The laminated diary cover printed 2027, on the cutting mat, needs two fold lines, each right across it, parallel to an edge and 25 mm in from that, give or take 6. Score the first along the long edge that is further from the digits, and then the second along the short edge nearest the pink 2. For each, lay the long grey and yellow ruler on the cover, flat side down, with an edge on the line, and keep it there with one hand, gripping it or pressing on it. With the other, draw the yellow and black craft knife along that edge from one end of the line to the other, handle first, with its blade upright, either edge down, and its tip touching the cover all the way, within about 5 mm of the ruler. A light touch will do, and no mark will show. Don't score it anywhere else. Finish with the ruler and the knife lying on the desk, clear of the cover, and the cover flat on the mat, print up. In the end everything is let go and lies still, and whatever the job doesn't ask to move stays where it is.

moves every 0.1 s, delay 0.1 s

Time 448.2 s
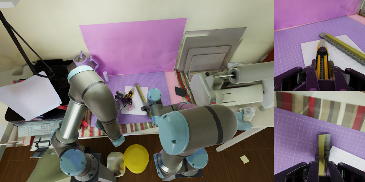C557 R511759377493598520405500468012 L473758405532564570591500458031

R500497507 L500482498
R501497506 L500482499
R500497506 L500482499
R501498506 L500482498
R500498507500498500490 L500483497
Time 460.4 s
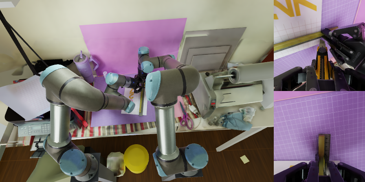C557 R501761432497597478599500490012 L505741419567567531508452587031

R500502499 L499502500
R500502499
R500502499
R500502499
R500502499
R500502499
R500502499
hold
R500502499
L500501500
hold
hold
hold
hold
hold
hold
hold
hold
hold
L500501501
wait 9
L500500498
L500500497
L499500493
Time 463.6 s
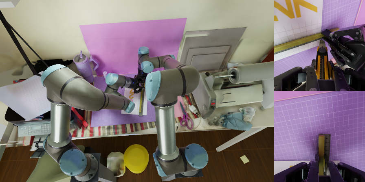C557 R501761432497598478599500490012 L505742419567567531508452587031

L499500490
L498500485
L498500484
L498500482
L498500483
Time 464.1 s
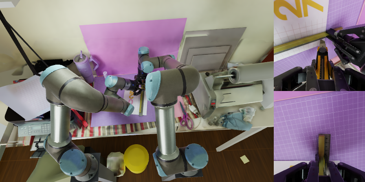C557 R501761432497598478599500490012 L504742414567567531508451587031

L498500482
L498500483
L498500482
L498500482
L498501482
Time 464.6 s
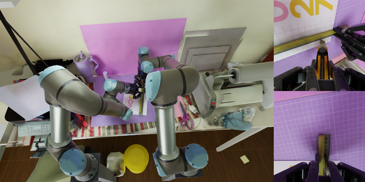C557 R501761432497598478599500489012 L503742406567567531508451587031

L499500483
L499500489
L499500489
L499500489
L499500488
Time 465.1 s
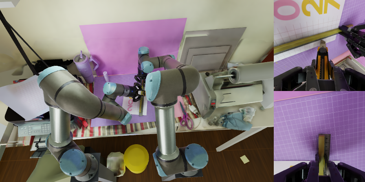C557 R501761432497598478599500489012 L503742401567567531508451587031

L499500489
L499500490
L499500489
L499500491
L499500491
